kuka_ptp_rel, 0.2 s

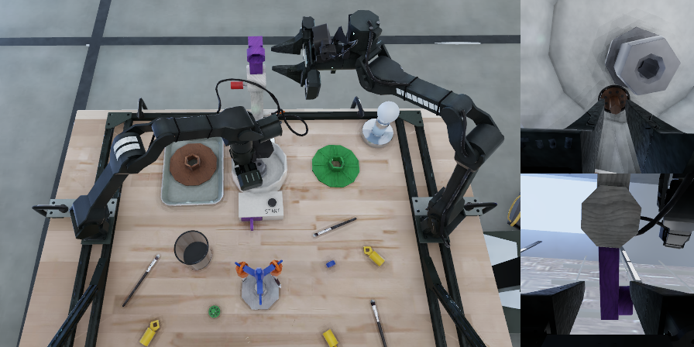R joints -48 103 85 17 -49 -5, 292 -28 369, -3 100 0, -100 -3 -8, 48. L joints 24 132 107 -66 0 7, 178 62 35, 0 0 -100, -96 -29 0, 21. Camera -294 4 1020, 42 1 -91, 0 -100 -1

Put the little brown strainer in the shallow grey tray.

R: GRIP(48.5)
L: PTP_REL {A1 -0.07, A2 0.09, A3 0.20, A4 -0.07, A5 -0.03, A6 0.04}
L: GRIP(19.6)
